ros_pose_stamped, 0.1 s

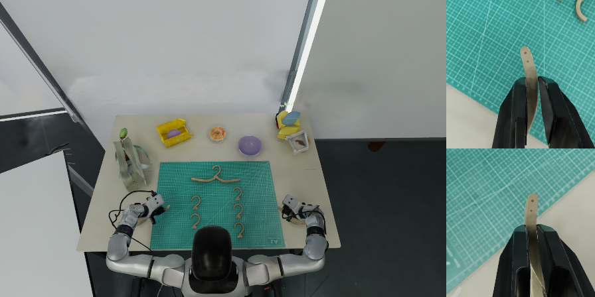R 270 -306 83, 35 47 -81, 80 -60 -1, 9. L 282 250 78, 33 -51 -80, -86 -50 -3, 10. Camera -107 -23 1179, 55 -1 -84, -1 -100 0
right_pose: {position: {x: 0.2704, y: -0.3062, z: 0.0826}, orientation: {x: -0.852, y: -0.423, z: -0.275, w: 0.140}}
right_gripper: {position: 0.0094}
left_pose: {position: {x: 0.2817, y: 0.2497, z: 0.0778}, orientation: {x: 0.819, y: -0.478, z: 0.283, w: 0.144}}
left_gripper: {position: 0.0104}

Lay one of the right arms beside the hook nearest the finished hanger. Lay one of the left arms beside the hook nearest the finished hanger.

right_pose: {position: {x: 0.2898, y: -0.2597, z: 0.0720}, orientation: {x: -0.839, y: -0.452, z: -0.264, w: 0.147}}
right_gripper: {position: 0.0000}
left_pose: {position: {x: 0.2953, y: 0.1667, z: 0.0718}, orientation: {x: 0.796, y: -0.510, z: 0.294, w: 0.144}}
left_gripper: {position: 0.0000}
